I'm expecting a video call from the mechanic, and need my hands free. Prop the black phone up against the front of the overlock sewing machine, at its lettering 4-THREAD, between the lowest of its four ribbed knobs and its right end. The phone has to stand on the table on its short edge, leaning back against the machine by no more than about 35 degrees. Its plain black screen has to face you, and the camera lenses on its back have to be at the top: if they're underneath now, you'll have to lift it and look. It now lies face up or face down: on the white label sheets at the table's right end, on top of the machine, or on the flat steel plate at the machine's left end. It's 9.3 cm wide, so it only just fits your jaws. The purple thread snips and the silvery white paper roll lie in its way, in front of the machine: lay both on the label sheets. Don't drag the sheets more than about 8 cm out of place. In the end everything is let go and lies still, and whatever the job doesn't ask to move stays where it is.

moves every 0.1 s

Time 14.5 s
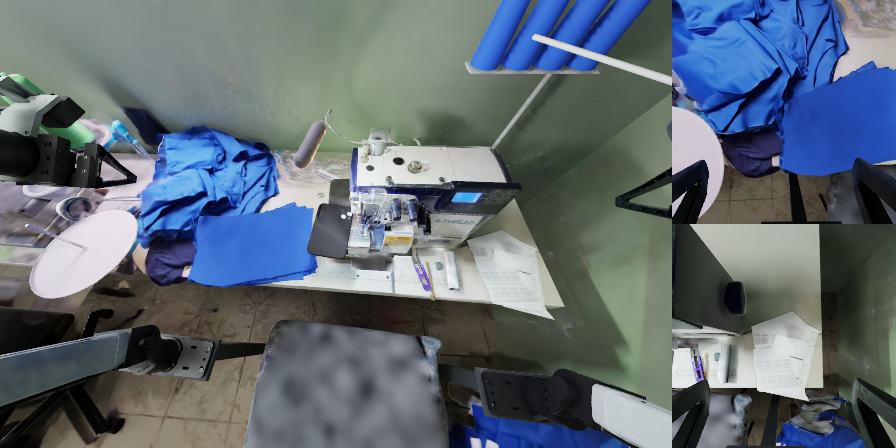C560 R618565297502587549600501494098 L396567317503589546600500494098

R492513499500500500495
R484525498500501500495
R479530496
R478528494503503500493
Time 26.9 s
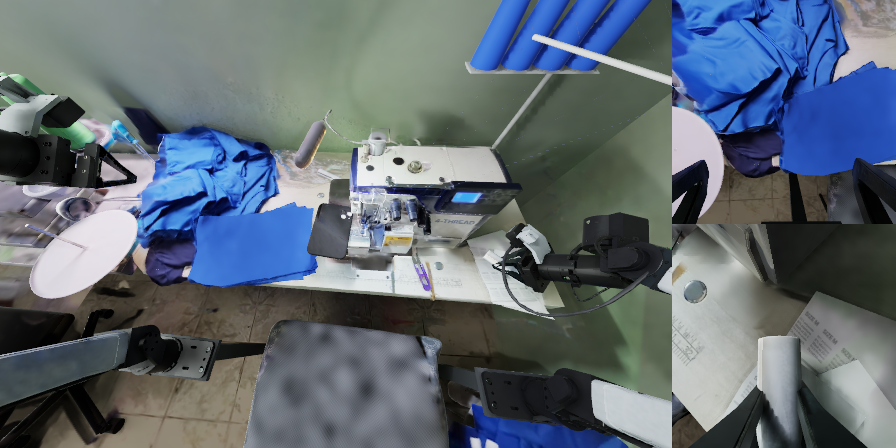C560 R604632299459584536573506568020 L396567317503589546600500494098

R504498519507465505500
R505499522507466505500
R506500524507467505500
R507502524507468505500
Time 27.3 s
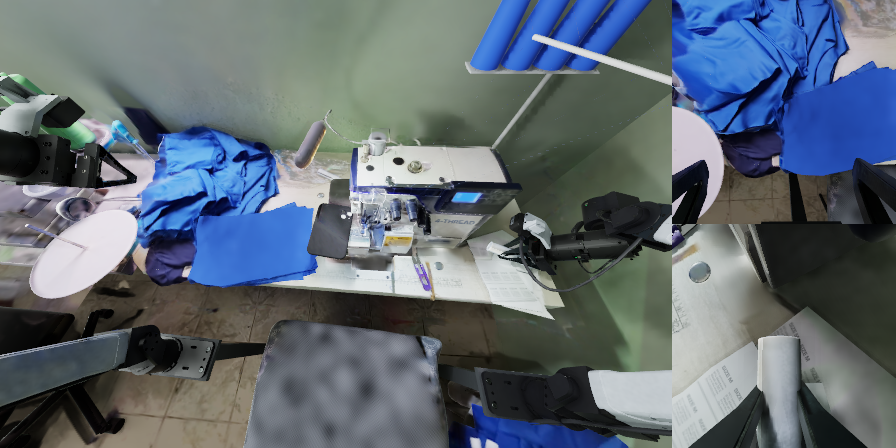C560 R609632306448583522548507587020 L396567317503589546600500494098

R507503523507469505500
R506507520506472505500
R506511518506474504500
R502523512504482504500
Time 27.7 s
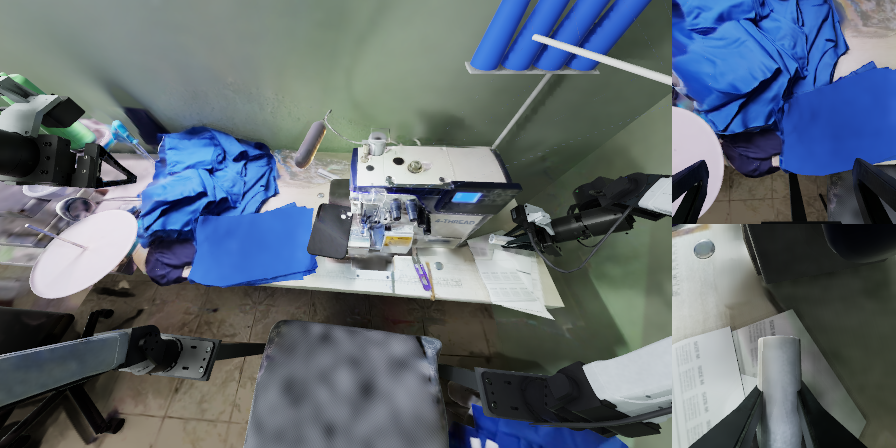C560 R613632313443581510522504597020 L396567317503589546600500494098

R500532506503490504500
R496528499500495504500
R495518497499498504500
R493511495498499504500
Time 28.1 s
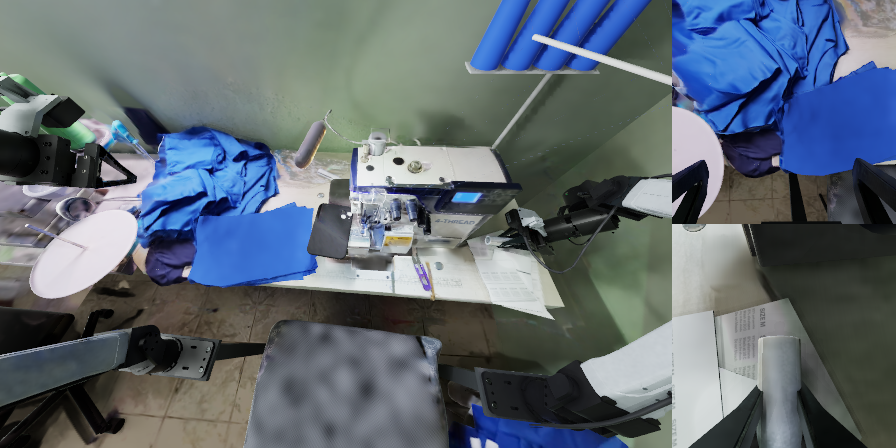C560 R614637315442581508516501599020 L396567317503589546600500494098

R493510495498500504519
R493510495497500504519
R493510494497500505511
R493510494497500505500
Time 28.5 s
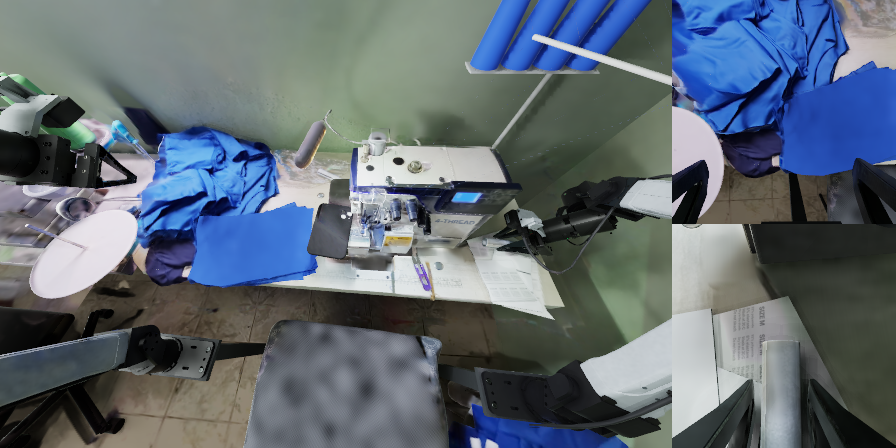C560 R614639315442581507515502599038 L396567317503589546600500494098

R494507495498500504500
R495503496499501503500
R498480498
R501459499
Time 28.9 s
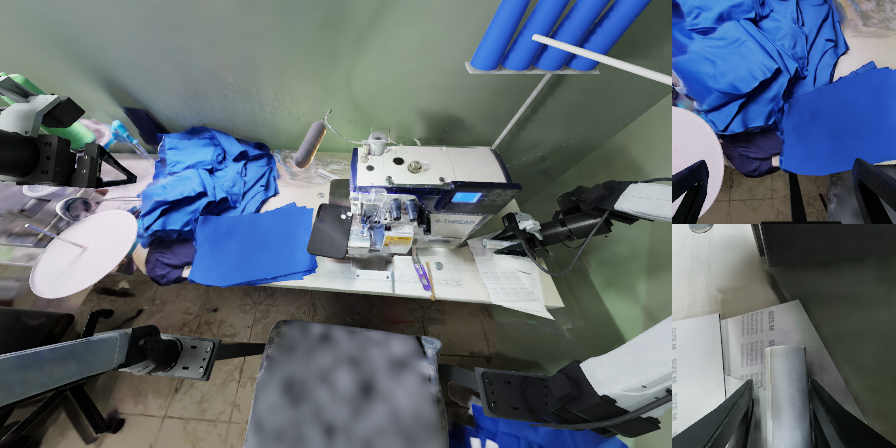C560 R612639312438578504515508599038 L396567317503589546600500494098

R504461503
R509467513508500497500
R507477512507500497500
R505483508505500497500
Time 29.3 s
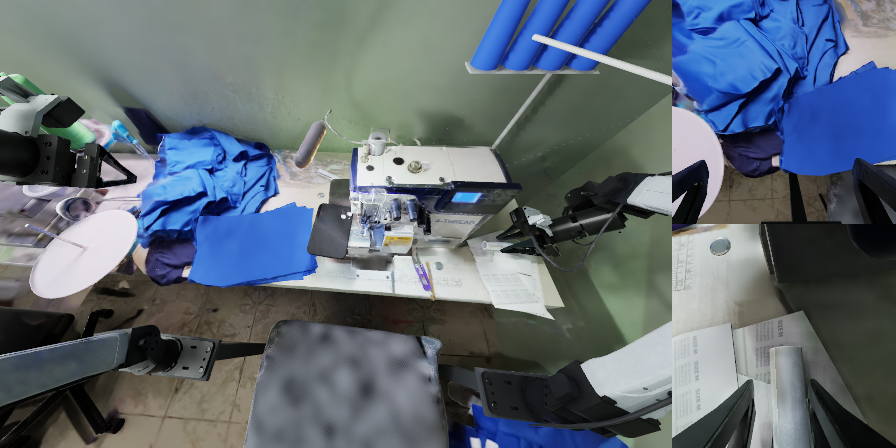C560 R612634312437578504516508598038 L396567317503589546600500494098

R504484508505500497500
R504484508505500497500
R504486507504500497500
R503490504503500498500
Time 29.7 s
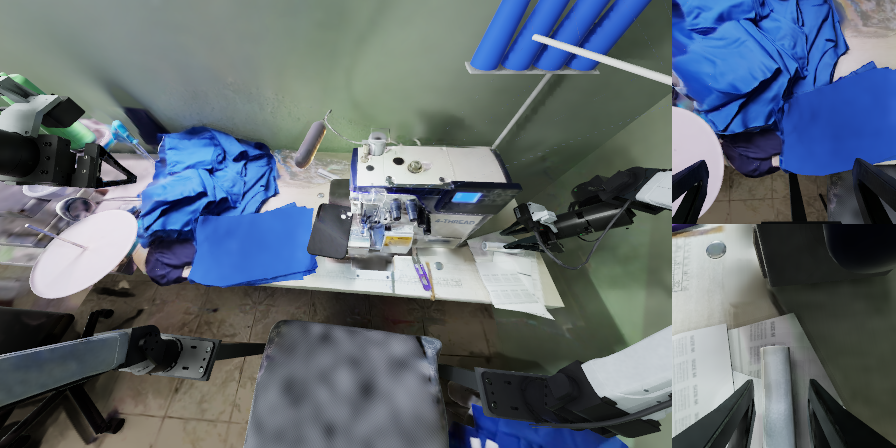C560 R613630314439579507516504599038 L396567317503589546600500494098

R501496501
hold
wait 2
R490498491500508500500
R480494482500517500500
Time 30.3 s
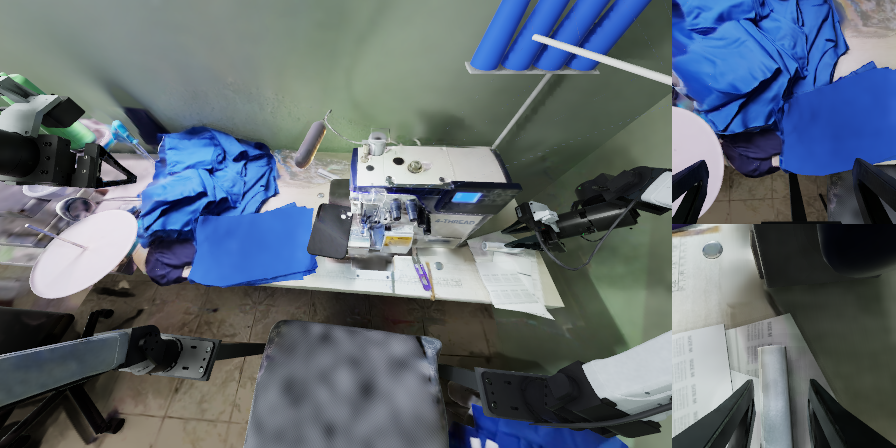C560 R613629313441580511519500598038 L396567317503589546600500494098

R471491473499524502500
R466491470497528505500
R462495470495529507505
R461498469493530508505
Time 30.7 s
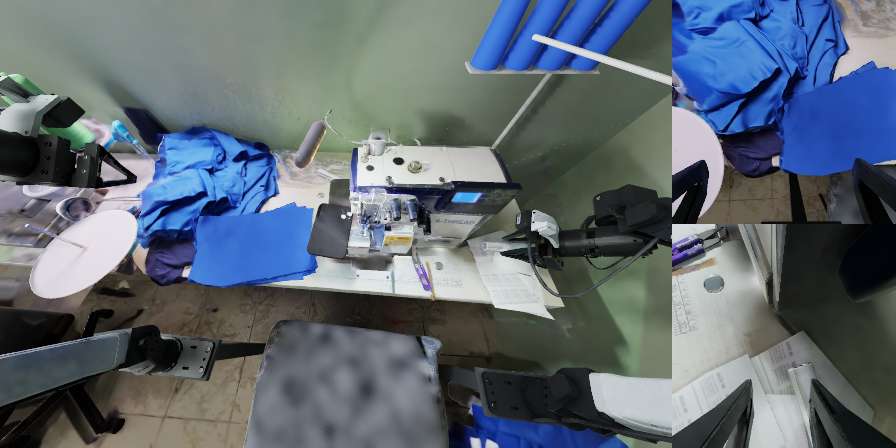C560 R605624305448580531543492590041 L396567317503589546600500494098

R462500471493530508500
R463503473493531508500
R464510475492532508500
R465515476491534508500
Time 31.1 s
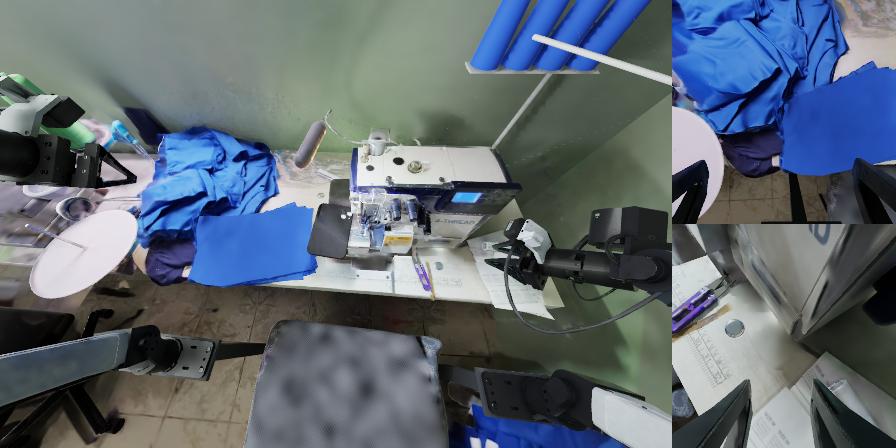C560 R592620299454575548563490577042 L396567317503589546600500494098

R466521479491535508505
R468524482491536507505
R470529486491538507500
R474531490492539505500
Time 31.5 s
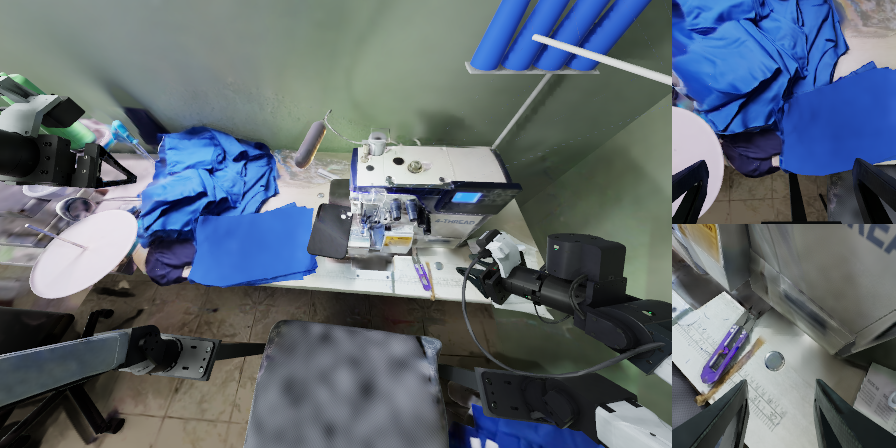C560 R577622295460572556577494563046 L396567317503589546600500494098

R490528494492534503500
R496527497494534501500
R495527499497531500500
R491527497498528500500
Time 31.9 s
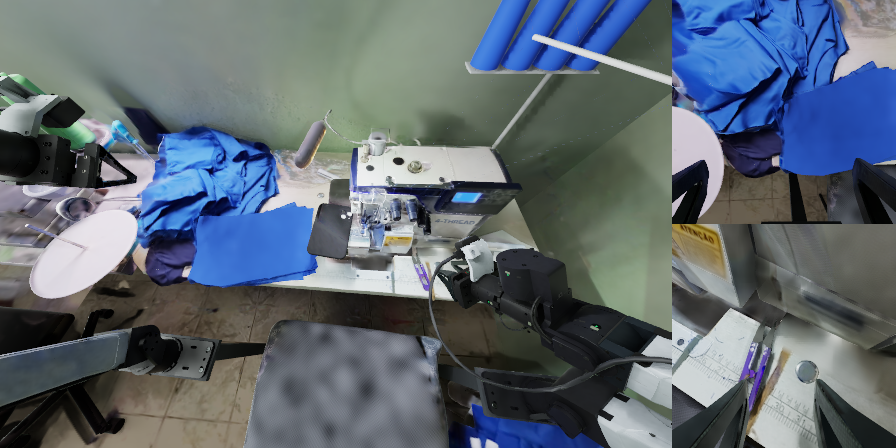C560 R566627293471573563591500542046 L396567317503589546600500494098

R503523498498524498500
R505519499499521498505
R502515501501518498505
R498513501501516499500
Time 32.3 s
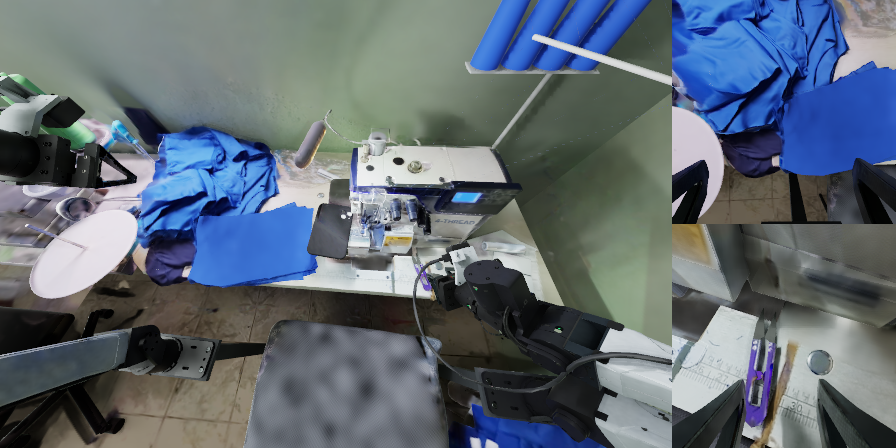C560 R564633292482574564596499527050 L396567317503589546600500494098

R498510502502514499500
R497504505503513500500
R495501506504512500500
R494501507504511500500
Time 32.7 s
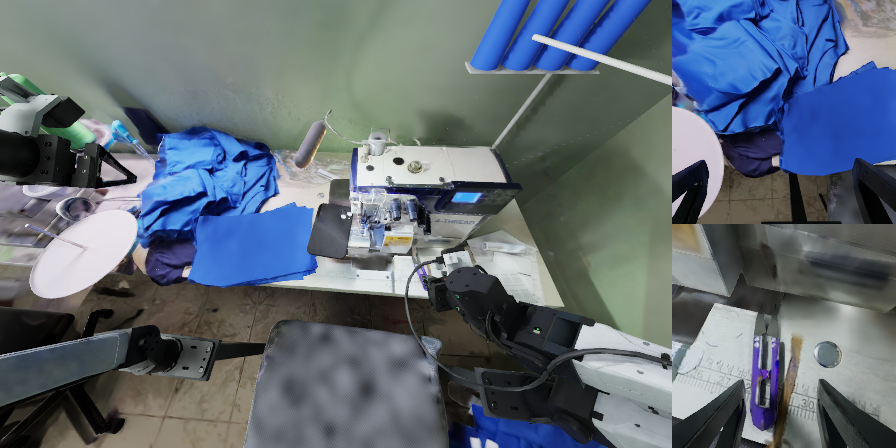C560 R563635291488575565598499519050 L396567317503589546600500494098

R494502506504510500500
R496502505504509500500
R498500505503507500500
R500500505503505500500
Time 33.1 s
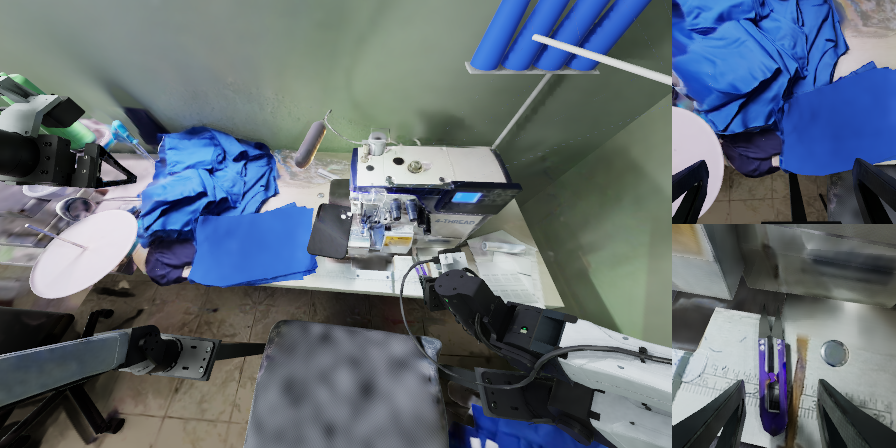C560 R561635291491574567599500513050 L396567317503589546600500494098

R500500505503504499500
R501501504502503499500
R501501504502503499500
R500501504502503499500
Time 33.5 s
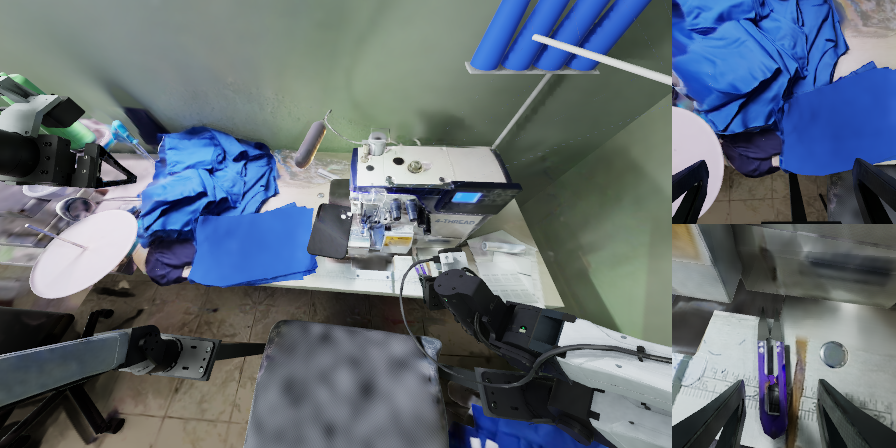C560 R561635292492574567599500512050 L396567317503589546600500494098

R500500503502502499500
R500500502
hold
hold
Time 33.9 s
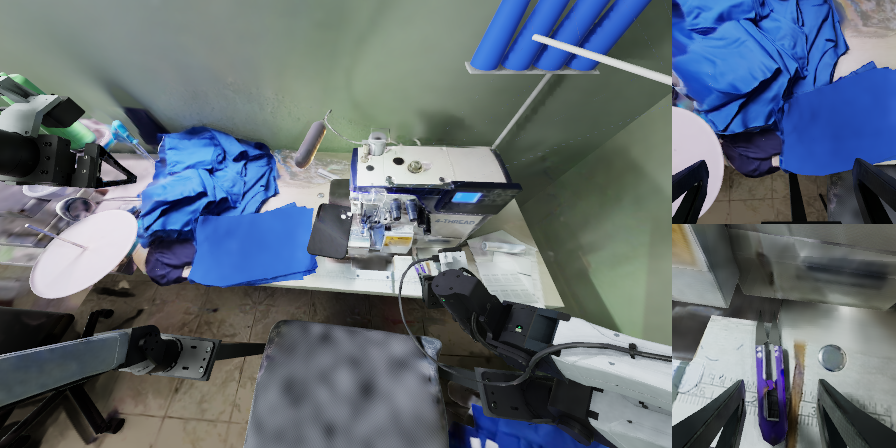C560 R561635292494572569599499510050 L396567317503589546600500494098

hold
hold
hold
R499503499499498500500
R498506499498495499500
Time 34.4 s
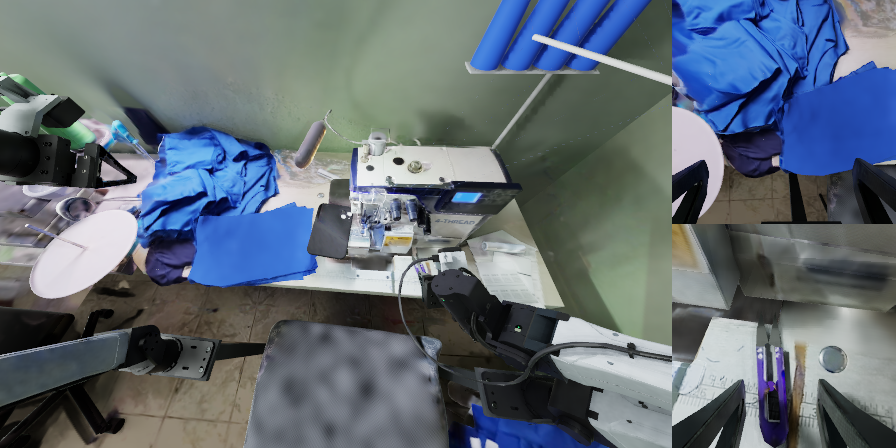C560 R561635293493572569599499510050 L396567317503589546600500494098

R498508498497494499500
R499511496496493498500
R500513495496493498500
R502514495495494498500
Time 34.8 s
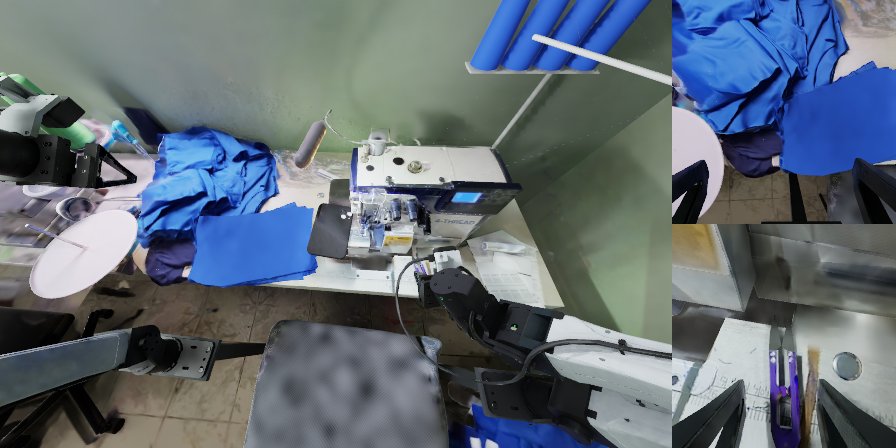C560 R558636293489572569599500515050 L396567317503589546600500494098

R504516494495496497500
R504517494496497497500
R504516494496498498500
R505516494496498498500
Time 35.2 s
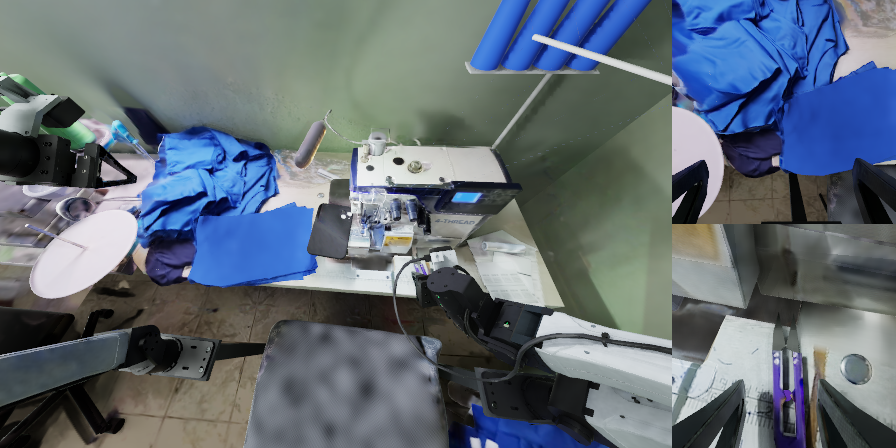C560 R557638294489572568599500516050 L396567317503589546600500494098

R505517494496498498500
R505517493496498498500
R507518492496498497500
R508518492496498497500
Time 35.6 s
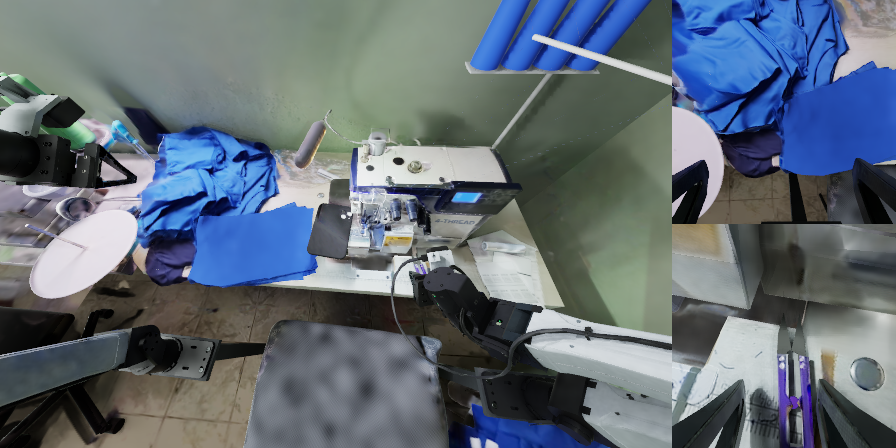C560 R556640295488572568599501516050 L396567317503589546600500494098

R509519491496498497500
R510520489496498496500
R511521489496498496500
R511519490496498496500
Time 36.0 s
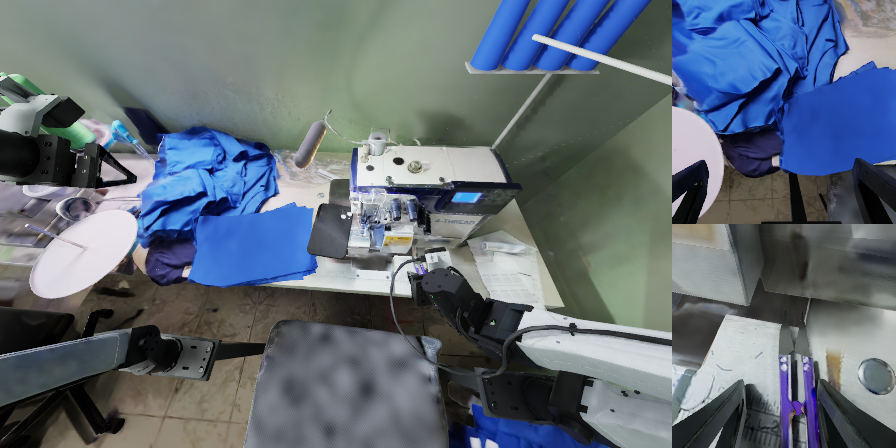C560 R555642295487571569599502516050 L396567317503589546600500494098

R512517489495498496495
R513517488494498495495
R500500500500500500491
R500500500500500500491
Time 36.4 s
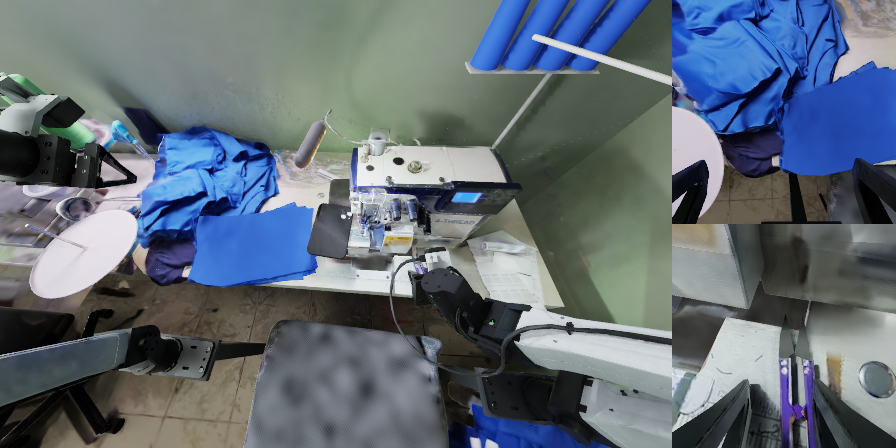C560 R555642296488571570599501516044 L396567317503589546600500494098

R501501500500500500491
R502501500500500500491
R502501500499500500491
R503502499499500499491
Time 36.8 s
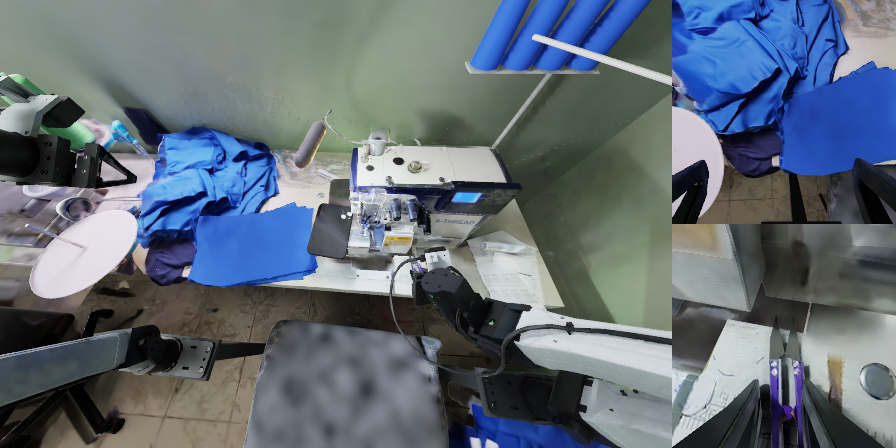C560 R555641296487570570599502516029 L396567317503589546600500494098

R503502499499500499491
R502502499499500499491
R502502499499500499491
R502502499499500499491
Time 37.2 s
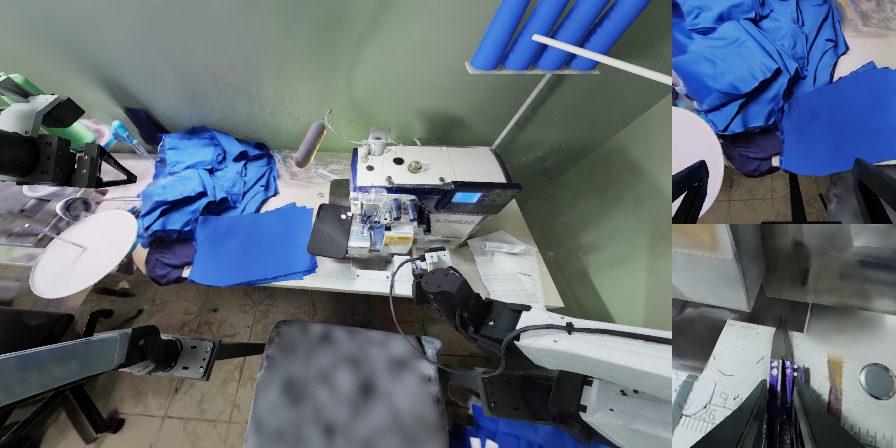C560 R555641296487570570599502516019 L396567317503589546600500494098

R501502499499500499491
R501501499499500499495
R501501499499500499495
R507483495500500500495
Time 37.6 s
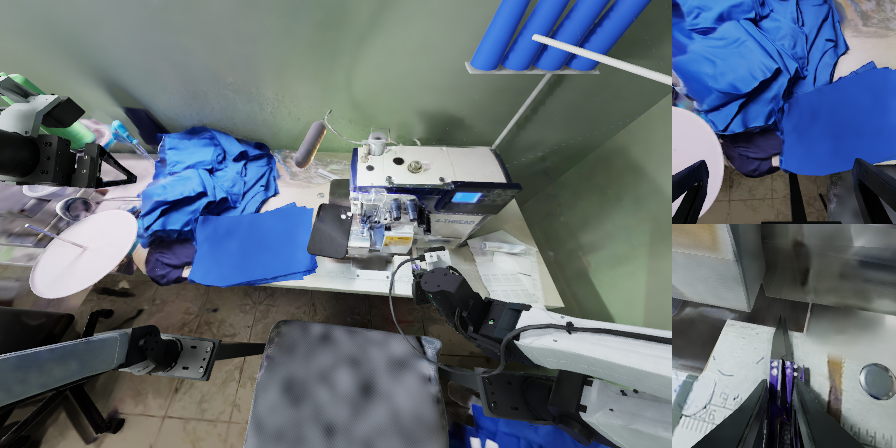C560 R556641296488571569599500516019 L396567317503589546600500494098

R512465492500500500506
R508466495
R498474504504500505500
R496489505502500503500
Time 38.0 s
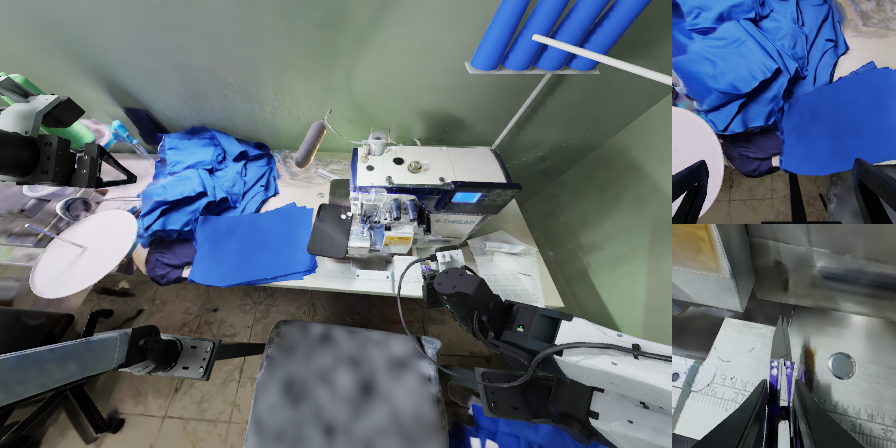C560 R559634293489572569599499516019 L396567317503589546600500494098

R497493504
R496493504502499503500
R497493504502499503500
R497493504502499502500
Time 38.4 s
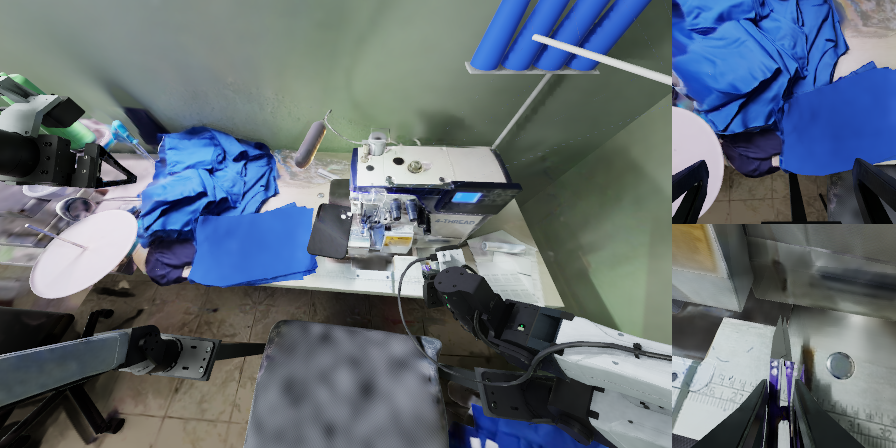C560 R559634293489572568599500516019 L396567317503589546600500494098

R497494503
R497495502
R498497502
R498498501
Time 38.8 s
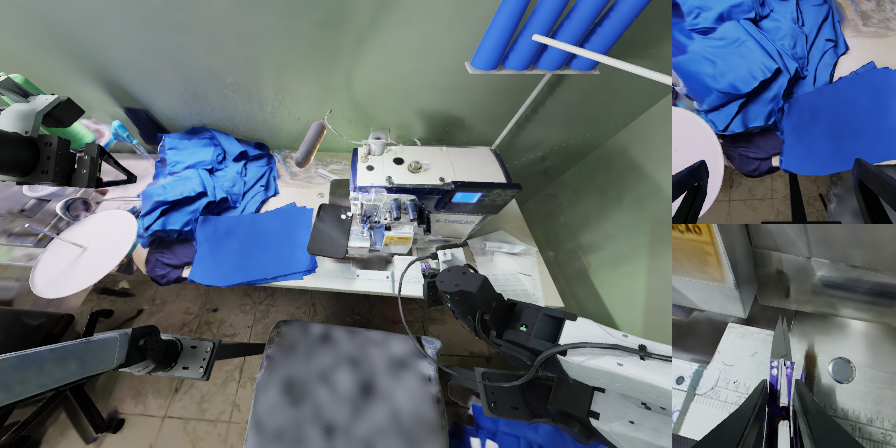C560 R558633294488571569599501517019 L396567317503589546600500494098

hold
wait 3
R515500499500497500500
R530500499500493500500
R543504495499490499500
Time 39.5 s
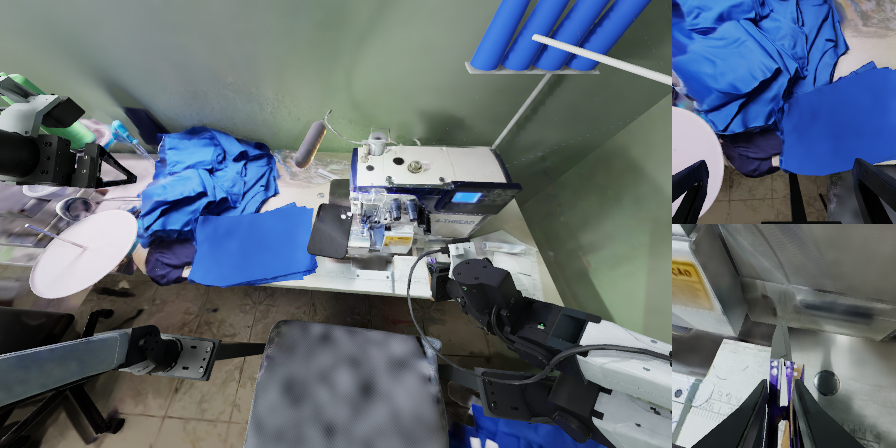C560 R564629297485568572599504516019 L396567317503589546600500494098

R532514488496489496500
R528517486495486495500
R532518485494484496500
R540517484495484496500
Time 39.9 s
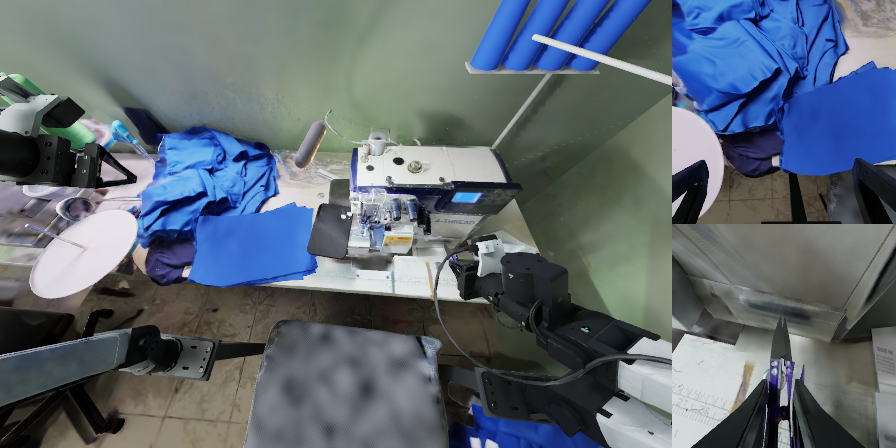C560 R578628298483567572598503521019 L396567317503589546600500494098

R523518483495484497500
R519518482495481497500
R524519482493481498500
R531518482494481499500
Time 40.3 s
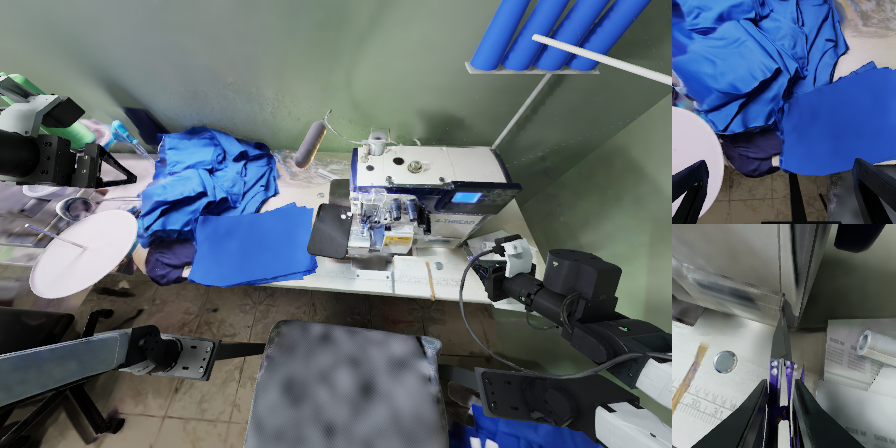C560 R591629297480570569596501528019 L396567317503589546600500494098

R514514484496481500500
R511509487498479501500
R517506490499479502500
R527502494500480502500
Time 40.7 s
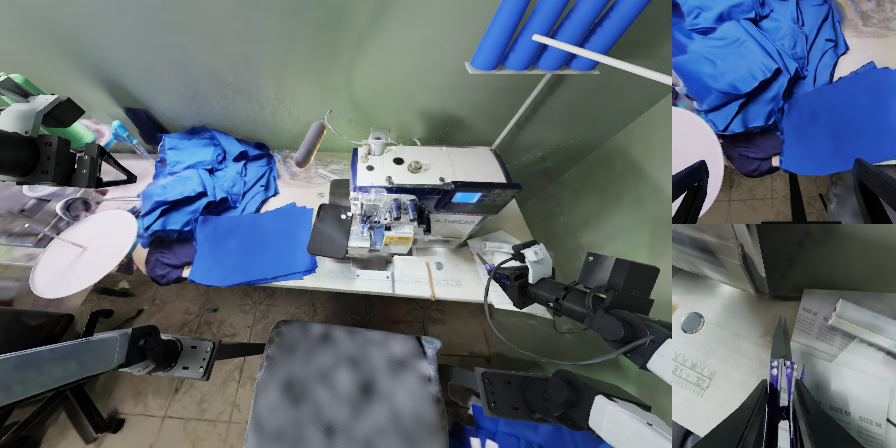C560 R600633293474573563593502536019 L396567317503589546600500494098

R513498497503481502500
R513499499505480502500
R518504497504480502500
R522506497503483502500
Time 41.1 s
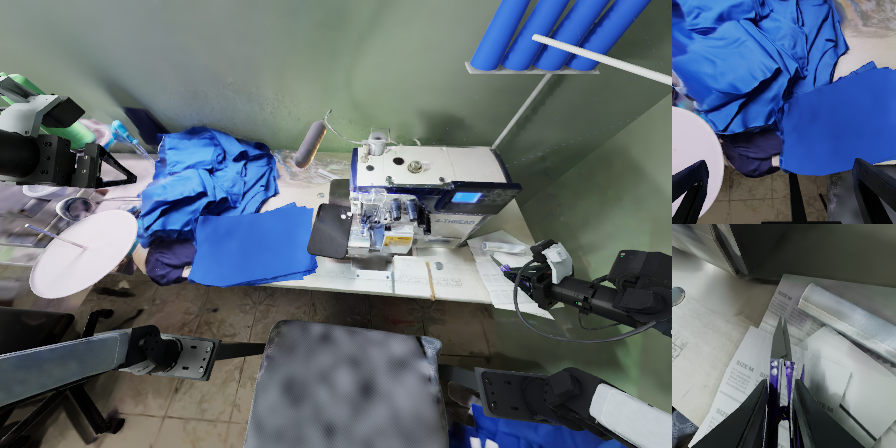C560 R612634293465574557588505548019 L396567317503589546600500494098

R510513499506485501500
R499520500506489501500
R492519497503492503500
R488514492499495506500
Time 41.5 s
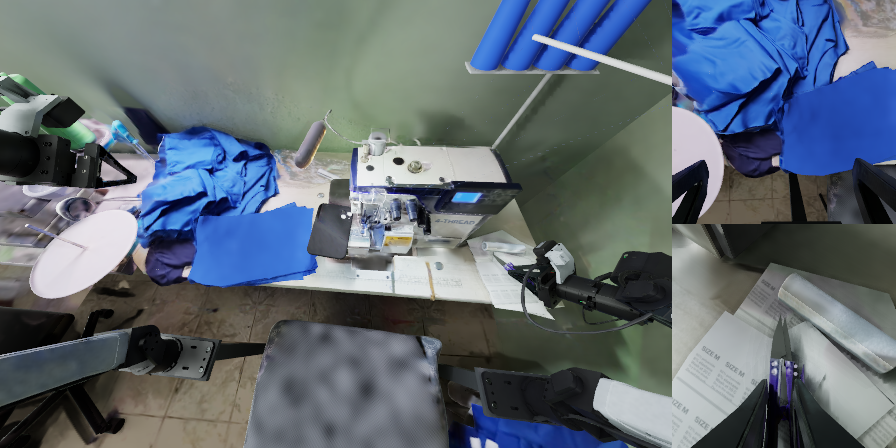C560 R616637295462572558583498556019 L396567317503589546600500494098

R487510490499497506500
R487508491499498506514
R487507491498499507514
R487508490497499507509
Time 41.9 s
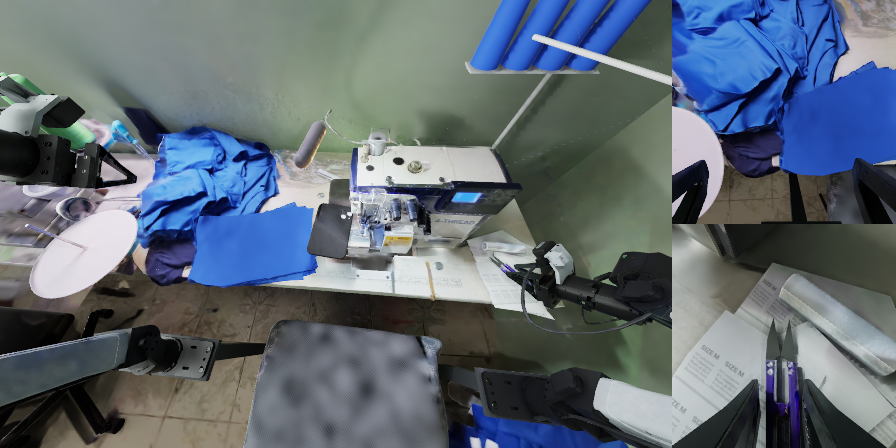C560 R616637295462572558582497557031 L396567317503589546600500494098

R487508489497499507500
R488508490497499506500
R492506492498500504500
R495485492498500503500
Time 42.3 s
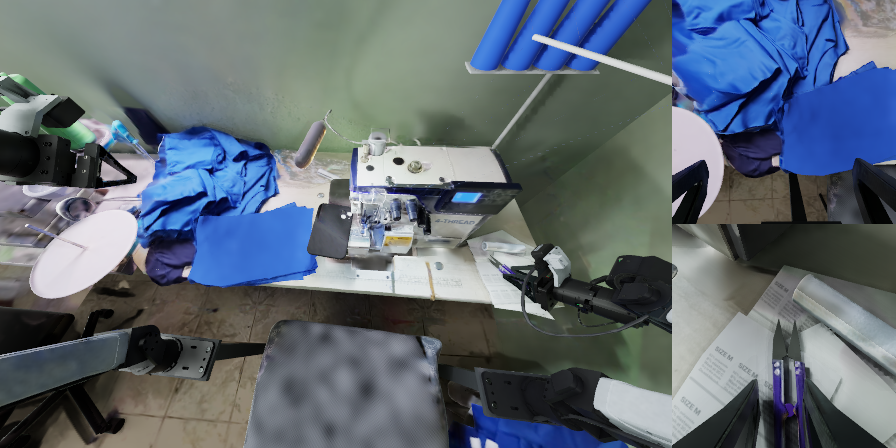C560 R613638293457570557581502558032 L396567317503589546600500494098

R499465491497500502500
R505466499
R516471515508500491500
R514484513506500493500
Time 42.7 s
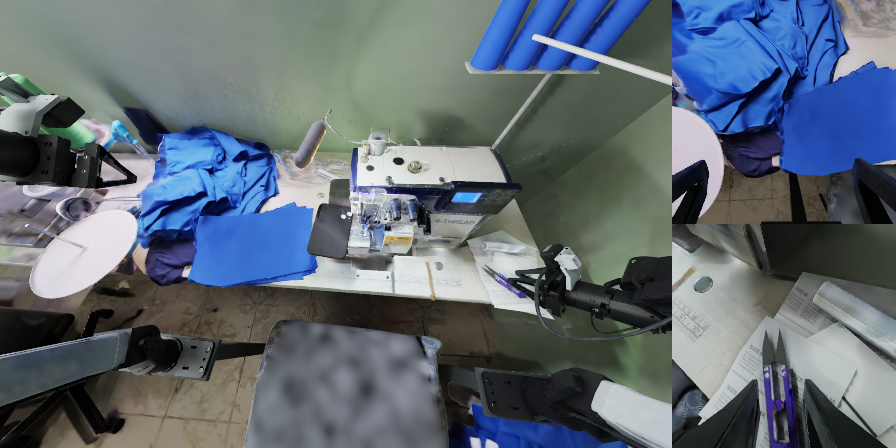C560 R611632289454571554581509558032 L396567317503589546600500494098

R510489509504500495500
R510489509504500495500
R510489509504500495500
R509490507503501496500
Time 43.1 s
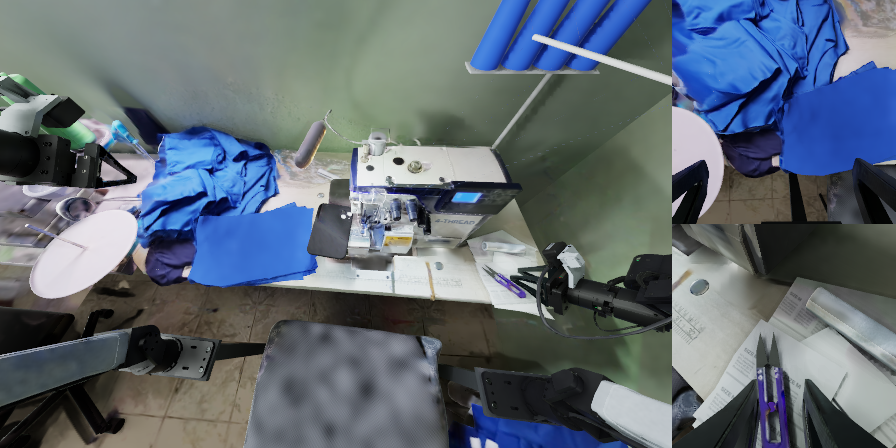C560 R612631291455570555581506558032 L396567317503589546600500494098

R506494505502501497500
R503497502
hold
hold
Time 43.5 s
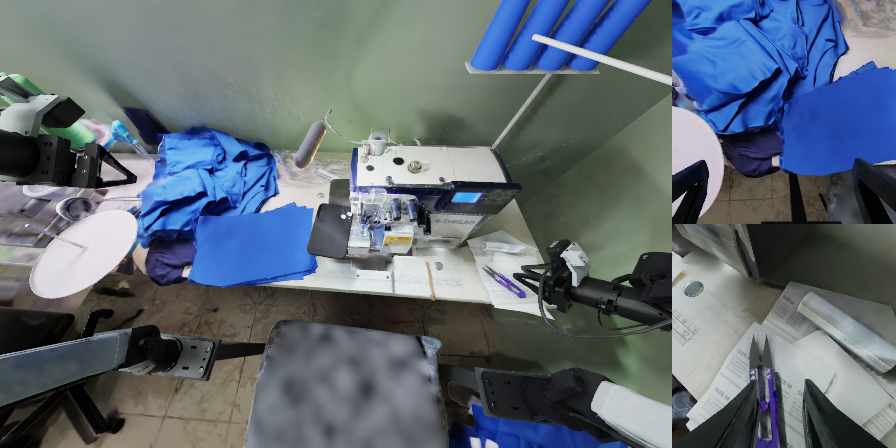C560 R613629292457570556581503558032 L396567317503589546600500494098

hold
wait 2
L511505499506503506500
L522509498511506511500
L529513491514507515493
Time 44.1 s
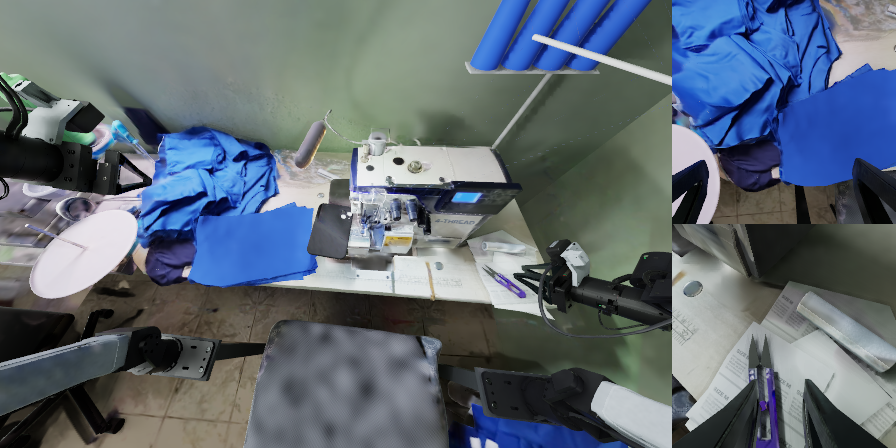C560 R614629292457571556581503558032 L401569318503586551599504487098

L525512489516504517493
L521513490516502518493
L518515492516500519500
L517515494516499519495
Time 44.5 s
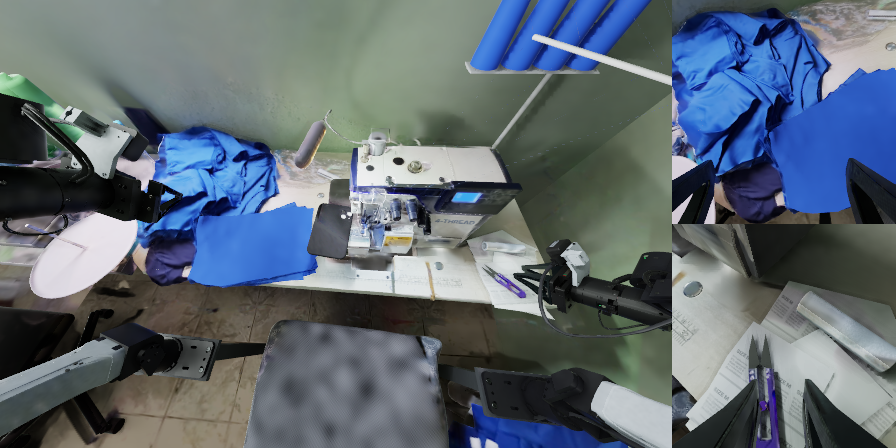C560 R614629292457571556582503558032 L416574315498572569593526476088

L515514494517498520500
L514511495519498520494
L514510496520498520500
L513509496520499520495
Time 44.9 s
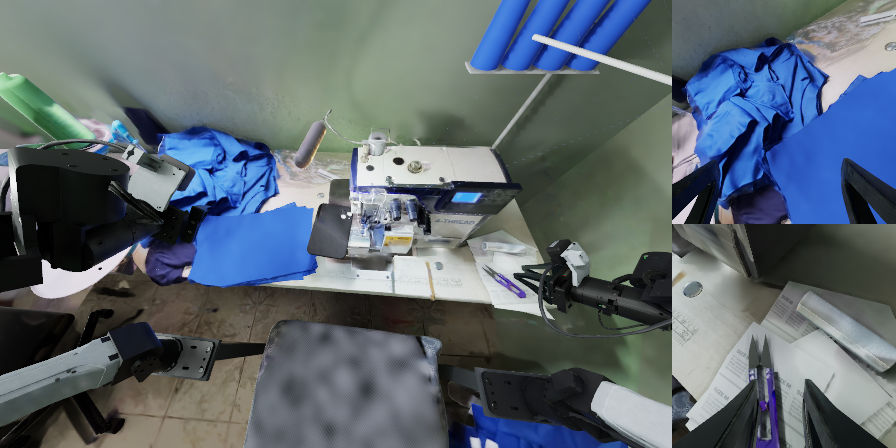C560 R614629292457571556582503558032 L428579314493557582585547475082

L513508495521499520500
L513507494521500520495
L514507494521501522500
L514508493520501523494
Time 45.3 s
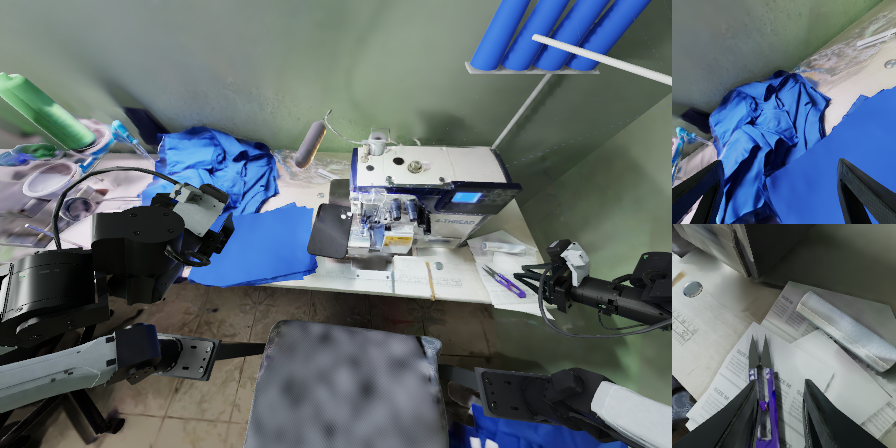C560 R614629292457571556582503558032 L437582312493538592578560481077

L515511493519501526500
L518515491515501528493
L520518489512501531495
L514515491508500527500
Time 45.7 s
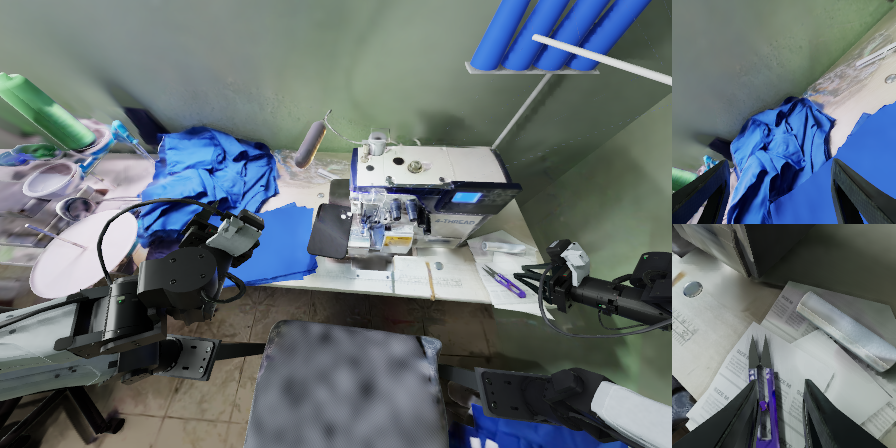C560 R614629292457571556582503558032 L449586310496516599564576490069

L515516490505499526493
L521517489504500525493
L528519487504501524500
L529519487504501524493
